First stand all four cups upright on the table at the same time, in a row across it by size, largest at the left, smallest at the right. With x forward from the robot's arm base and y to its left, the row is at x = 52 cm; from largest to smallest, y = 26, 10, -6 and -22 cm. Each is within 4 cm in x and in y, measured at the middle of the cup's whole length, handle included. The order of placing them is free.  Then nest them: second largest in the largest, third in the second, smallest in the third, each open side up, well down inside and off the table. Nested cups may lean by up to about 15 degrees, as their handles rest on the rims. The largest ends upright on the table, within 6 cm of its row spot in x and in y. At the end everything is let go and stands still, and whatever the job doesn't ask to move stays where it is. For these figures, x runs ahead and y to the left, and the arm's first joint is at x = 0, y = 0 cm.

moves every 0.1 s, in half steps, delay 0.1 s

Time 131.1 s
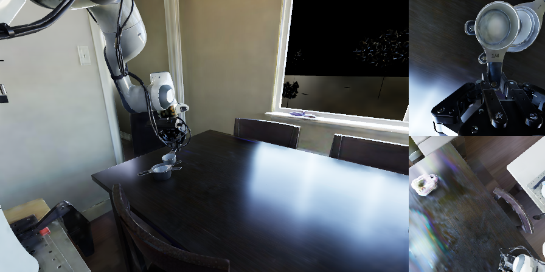C519 R465591465511599512404507528023e433455369

R506518516
R504518515
R505516514
R503512511
R502508509
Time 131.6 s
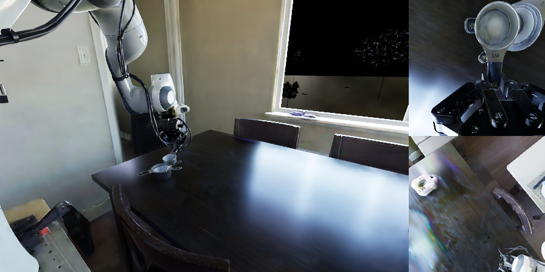C519 R465592466511599512404507528023e433457369

R501504506
R501504504
R501504504
R501504504
R501504504
R501504504
R501504504
R501504504
R500502502
R500502502
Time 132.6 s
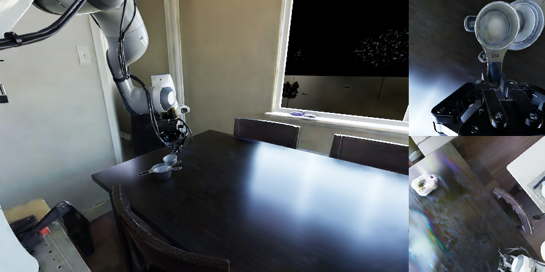C519 R465593466511599512404507528023e433457370

hold
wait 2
R478502505
R459506509
R443510513
R437512514
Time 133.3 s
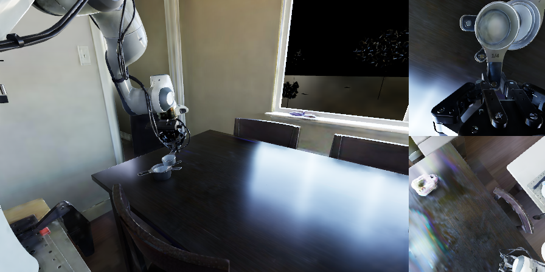C519 R462594467511599512404507528023e432458371

R448512510
R463512508
R480516505
R491520504
R499524504
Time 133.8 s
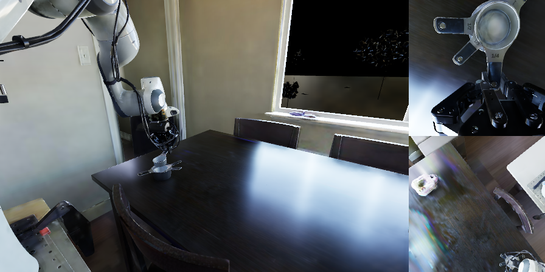C519 R453596469510599512404507527023e428459373

R505528505
R507532506
R506536508
R506542508
R506546510
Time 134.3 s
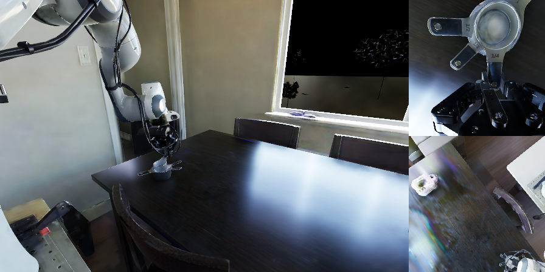C519 R453602469510599512404507527023e429463375

R506544510
R506538510
R506524510
R504512509
R502504507502502500514
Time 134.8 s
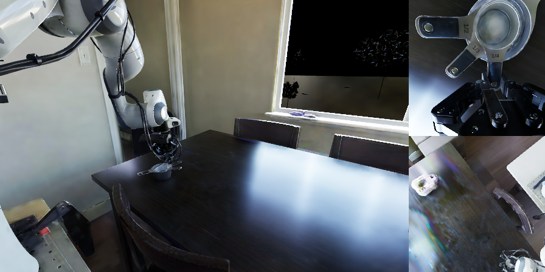C519 R454609470510599512404507527023e429468377

R501504504502502500513
R501506502502502500513
R501506502502502500507
R501504502
hold
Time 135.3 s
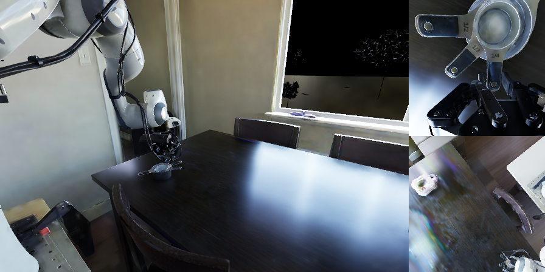C519 R454609470510599512404507528036e430468378

hold
hold
hold
hold
hold
R497482495
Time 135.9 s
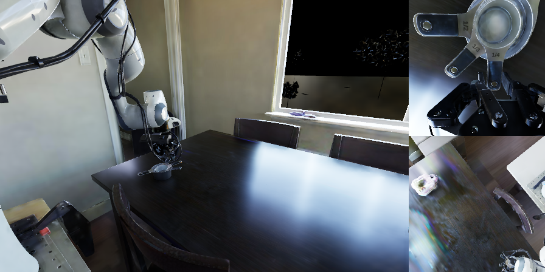C519 R454609471510599513404506528036e430468378

R496464493
R493432488
R488404483
R484392473
R478390462
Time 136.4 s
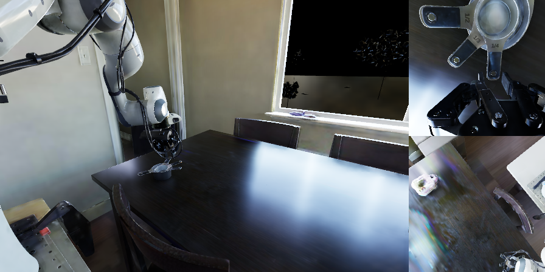C519 R455603473511598515404507529036e429465376

R477404457493500502500
R476418455493500502500
R479444458493500502500
R480466462493500504500
R484482465493500504500
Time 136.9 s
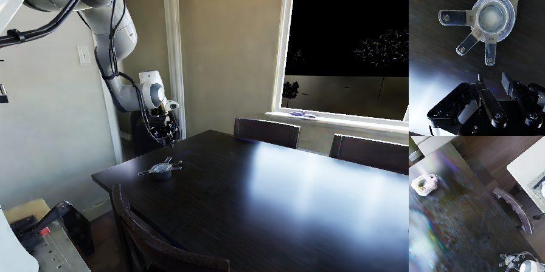C519 R454589471512598515404507528036e427456371

R485488470495500505500
R486488472495500505500
R485486476495500503500
R487486476
R487484476
R487484476
R487484478
R487484478
R487484478
R487484478
R487484478
R489486479
